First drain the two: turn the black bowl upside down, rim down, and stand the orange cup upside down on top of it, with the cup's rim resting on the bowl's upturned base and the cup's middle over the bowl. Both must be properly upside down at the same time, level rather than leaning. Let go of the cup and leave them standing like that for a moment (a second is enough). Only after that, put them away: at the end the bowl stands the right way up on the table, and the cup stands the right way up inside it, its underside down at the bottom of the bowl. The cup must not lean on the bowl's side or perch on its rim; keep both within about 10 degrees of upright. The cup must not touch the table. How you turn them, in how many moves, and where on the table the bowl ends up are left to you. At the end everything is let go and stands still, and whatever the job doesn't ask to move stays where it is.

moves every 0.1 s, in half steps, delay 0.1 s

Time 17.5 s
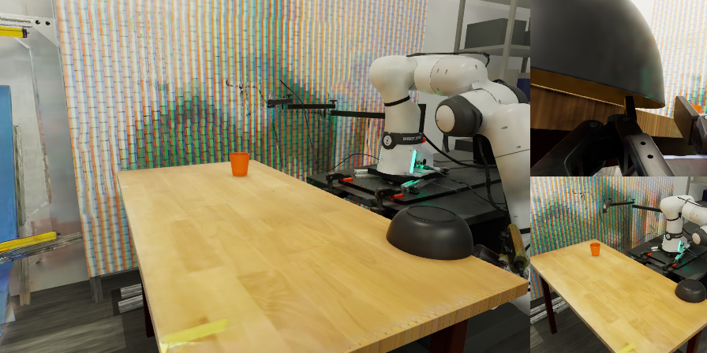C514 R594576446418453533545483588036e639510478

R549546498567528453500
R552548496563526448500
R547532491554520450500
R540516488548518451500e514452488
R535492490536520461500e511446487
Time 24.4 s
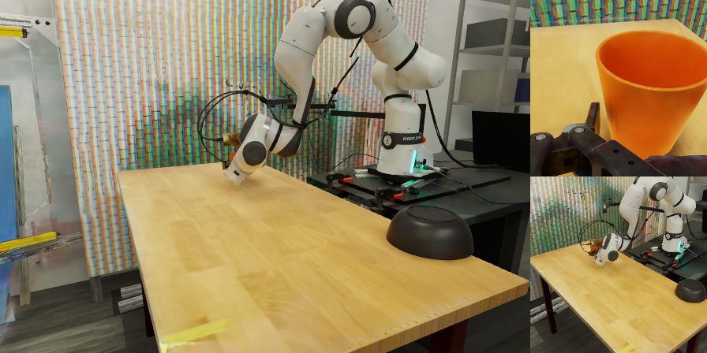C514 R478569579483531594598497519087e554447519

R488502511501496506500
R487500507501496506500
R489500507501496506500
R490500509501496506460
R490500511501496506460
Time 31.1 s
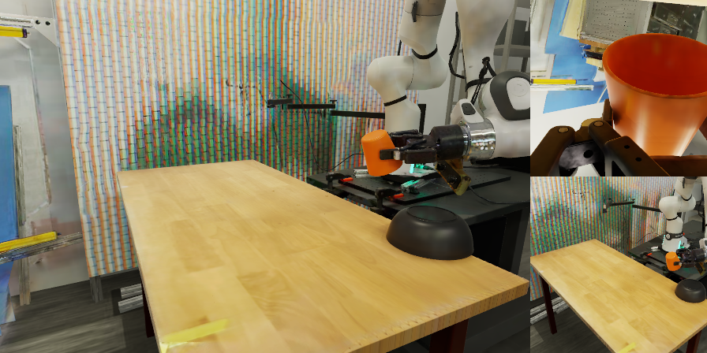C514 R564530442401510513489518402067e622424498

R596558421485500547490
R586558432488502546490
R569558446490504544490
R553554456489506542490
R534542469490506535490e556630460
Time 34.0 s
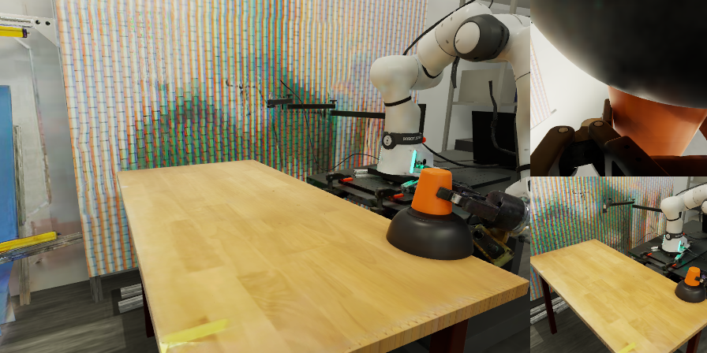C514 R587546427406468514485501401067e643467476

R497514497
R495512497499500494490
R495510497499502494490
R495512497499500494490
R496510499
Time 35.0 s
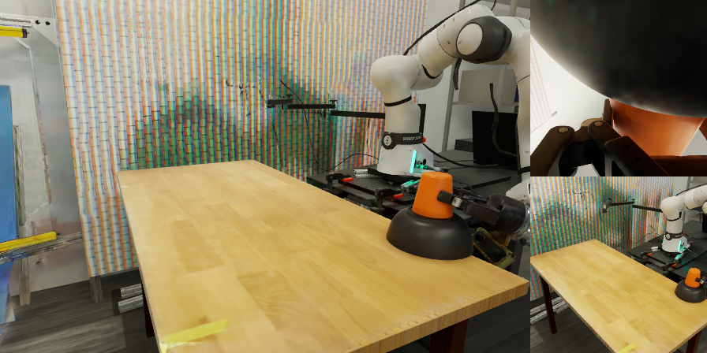C514 R588547427406469514485501401067e644469476

R500502500501500498520
R500498502500500500514
R500496502
R500496502
R500496502
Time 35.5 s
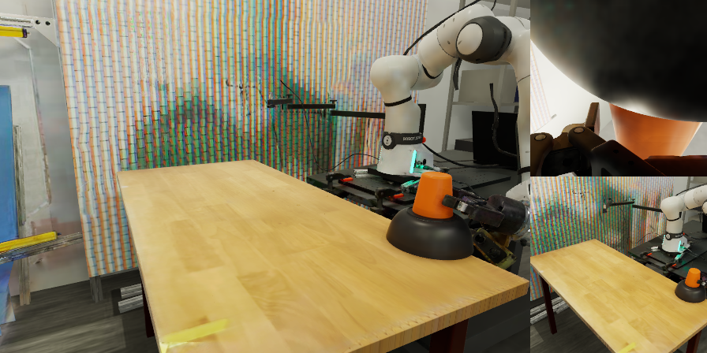C514 R587548426406470514485501401087e644469476

R500496502
R500496502
R500496502
R500494502
R500496502
R500496502
R500496502
R500496502
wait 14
R498498500502500500460
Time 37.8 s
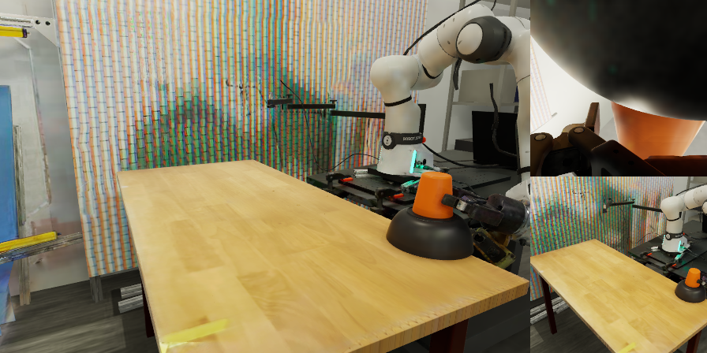C514 R587548427406470514485501401087e644468476

R498498500502500500460
R498500499502500500460
R498500499500500500460
R498500499500500500460
R498500499500500500460
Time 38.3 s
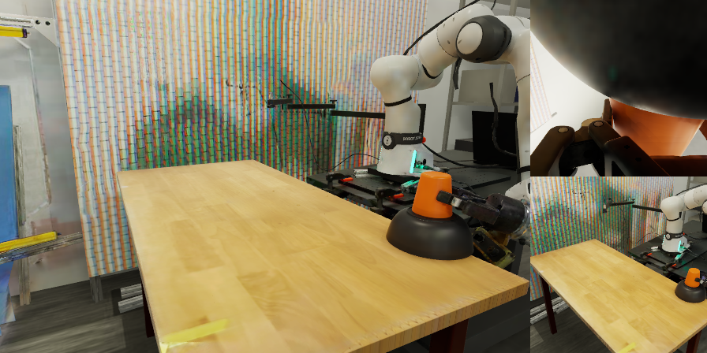C514 R587547427406470514485501401067e644468476

R498500499500500500460
hold
R500496498
R500490498
R500484498
R500478498e515480511
R500476500e517478512
R500476500
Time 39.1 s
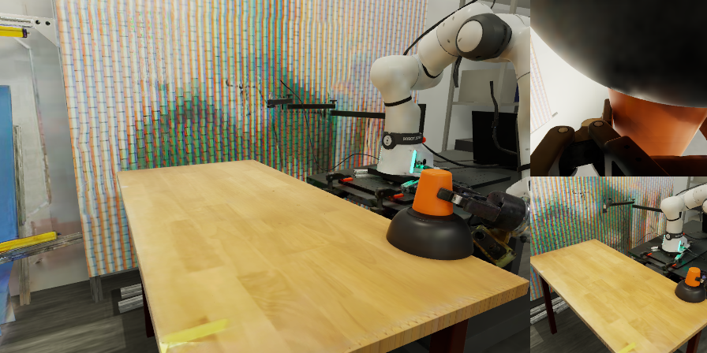C514 R587545427406469515485500401067e645467477

R502488500
hold
R500502498503500495490
R500504498505500495490
R500506498503502495490
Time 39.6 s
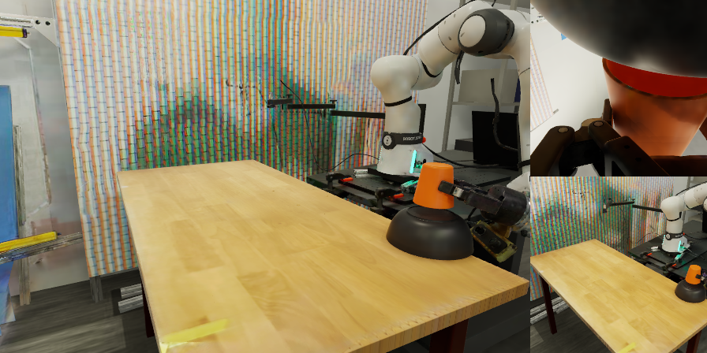C514 R587542427406469514485499401067e646465477

hold
hold
hold
hold
hold
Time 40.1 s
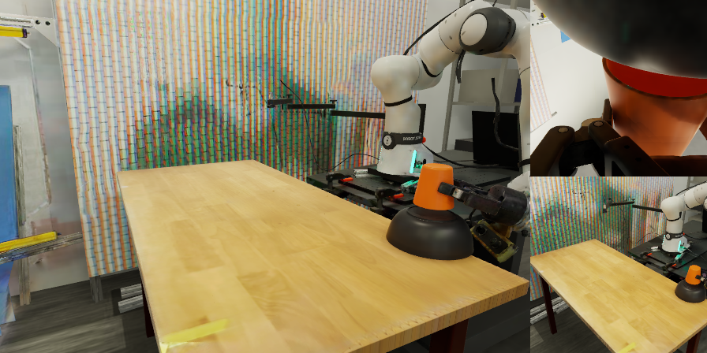C514 R587543427406470514485501401067e647464478

hold
R496498499503498495490
R494494499504498491490
R480486501509496479490
R467476502515496470490
R444468507523494457490
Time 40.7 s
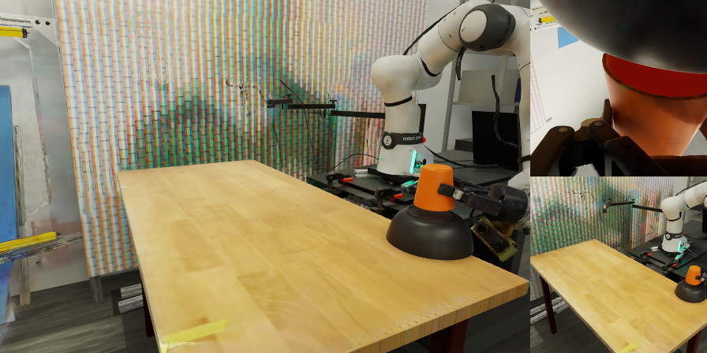C514 R587543426404475513485505401067e645460479

R426460510527492450490
R407458516534490444490e414334568
R396456523542488443490e403336583
R383460534551486440490
R375462545560484440490
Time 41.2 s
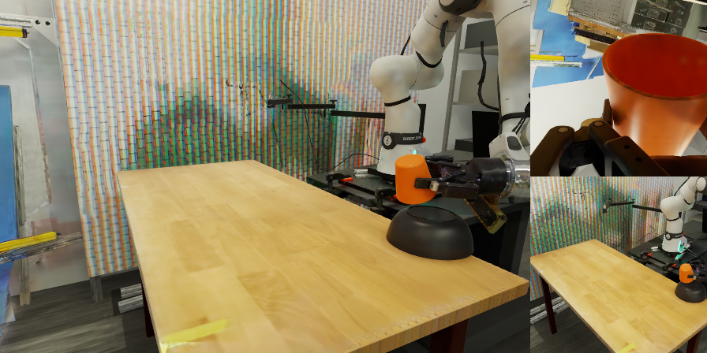C514 R573539427401505510491528404067e634438487

R363470562574482441490
R358476576585480442490
R358488594596478446490
R361498608603478448490
R375512621610476453490
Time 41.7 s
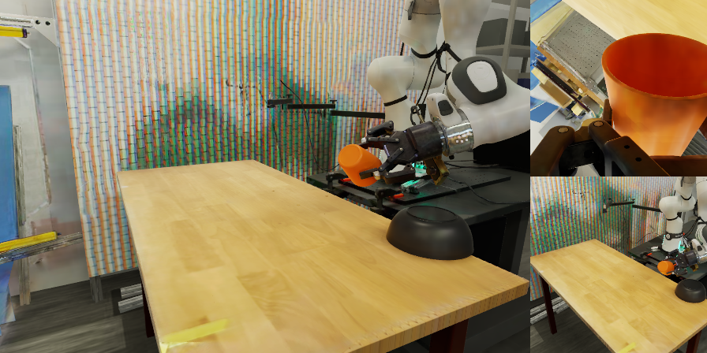C514 R546536439408537516517571431067e617419503

R385522629615476456490
R403536637617480457490
R415544642619482457490
R429552647619486455490
R433560648620490452490
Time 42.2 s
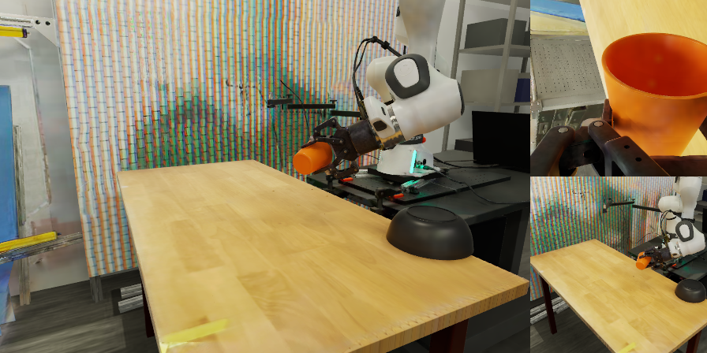C514 R525540466418544536547588498067e607416509

R436566651619494447490
R438568653618496445490
R441574646611498438490
R440580636604500436490
R447584605584500441490
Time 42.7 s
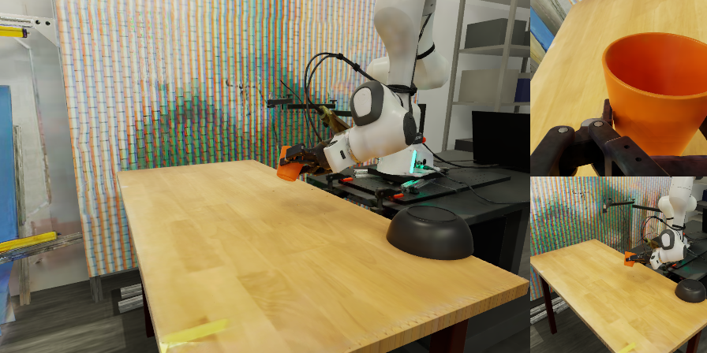C514 R516552496431537562572544554067e598423503

R454588581568500449490e420592449
R464578546545500464490
R474568521530500478490
R484550500516500490490
R487536491510502498490
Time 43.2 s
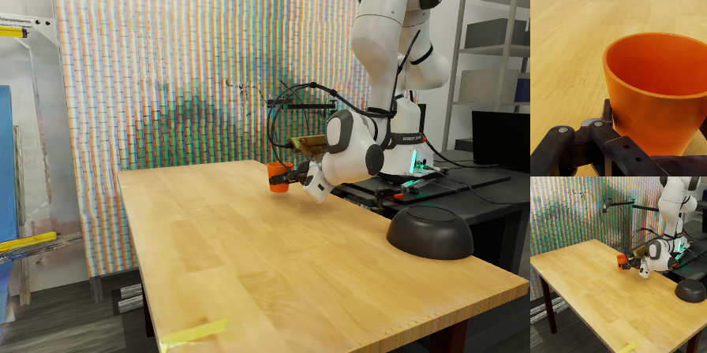C514 R511565511440532573578501563067e587434496

R491522490
R490514492
R490508494
R491506496
R491506498
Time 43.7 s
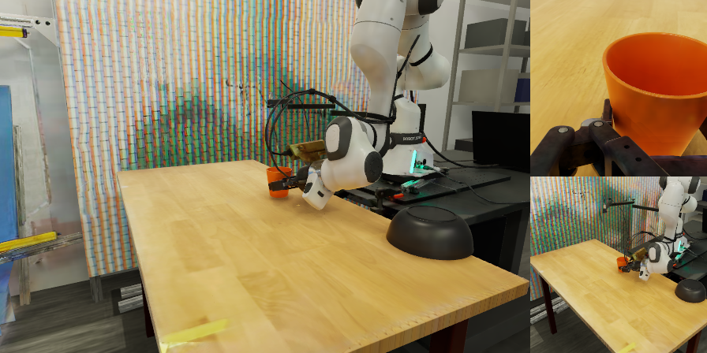C514 R511568510441532574578499563067e586437494

R491506498
R491508498
R494506499
R496504499
hold
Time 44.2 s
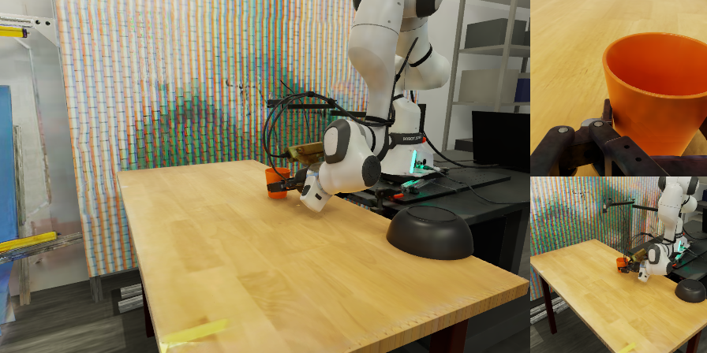C514 R509569510441530575578499562067e585439493

hold
hold
hold
R502502500498498500520
R502502500498498500520
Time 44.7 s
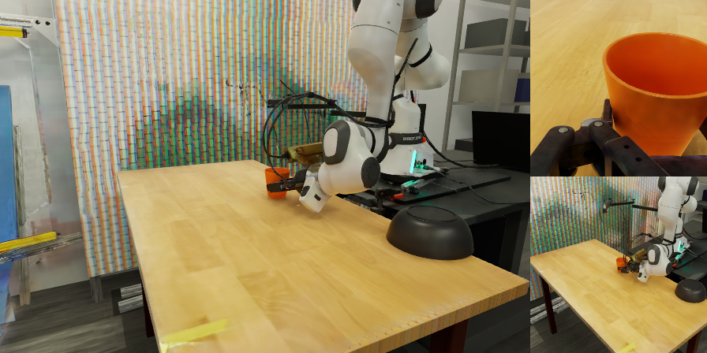C514 R509569510441529575579499562067e584439493

R502502500498498500520
R502502500498498500514
hold
hold
hold
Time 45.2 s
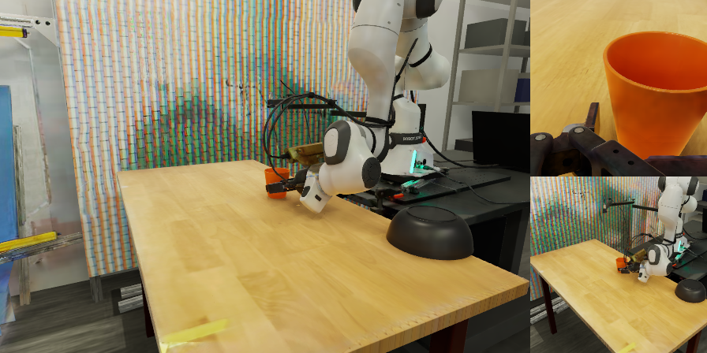C514 R510569510441530575578499562087e584439493

hold
hold
hold
R499496502
R496496501
R502492491
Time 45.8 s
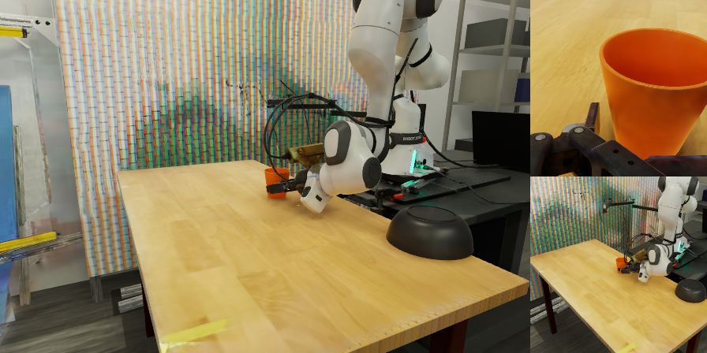C514 R510569510441530575578499562087e585439493

R508488484
R527476467
R544464450497500503500
R577446444491502514500
R607430447486506526500
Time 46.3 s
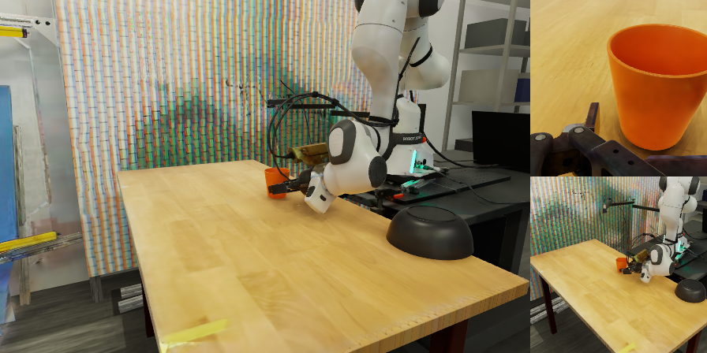C514 R512568506439531573577501564087e587438493

R644422467477508543494
R667420486470510555494
R685422507470508563483
R690426520473506566488
R693434523486502561479
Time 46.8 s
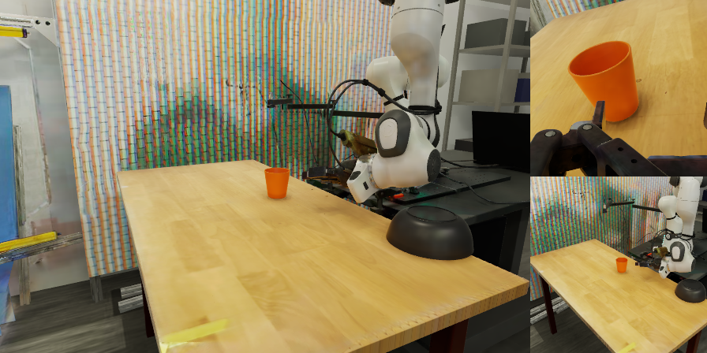C514 R538558499433524570573534559074e601431492

R690442520499498556488
R684456505518496541478
R681470489536494530488
R665492468555496515479
R654510448571500505489
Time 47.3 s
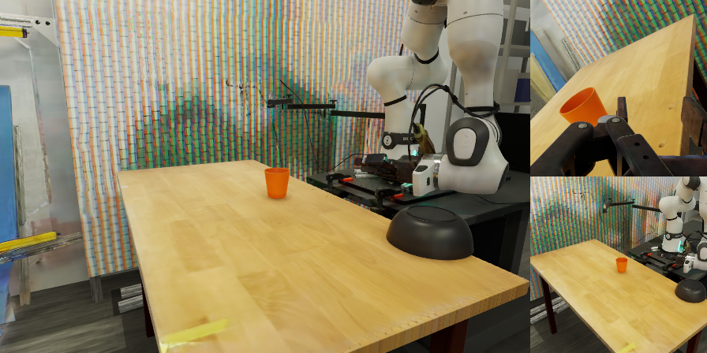C514 R572549500424502565557551565047e620434488

R635528428583508492490
R622538417589516485500
R606546411587522479500
R597550407587526477500
R586552405582528474500
